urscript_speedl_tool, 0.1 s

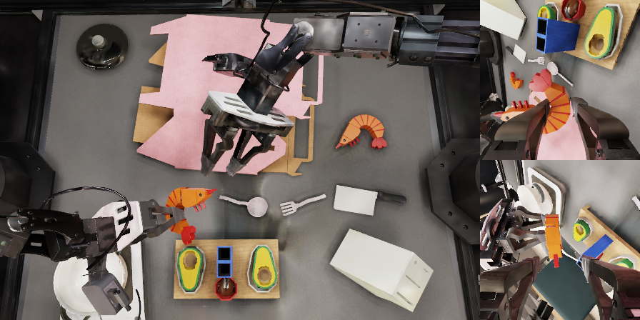R -36 503 113, -53 58 -62, 67 74 13, 46. L -113 560 46, 65 75 13, -73 66 -16, 25. Camera 698, -1 97 24, 100 1 0

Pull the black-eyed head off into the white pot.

speedl(in_tool([0.001, -0.001, 0.030, 0.00, 0.00, 0.00]), a=5) # right
rq_move(27) # right
speedl(in_tool([0.008, -0.005, 0.004, 0.03, 0.06, 0.11]), a=5) # left
rq_move(255) # left
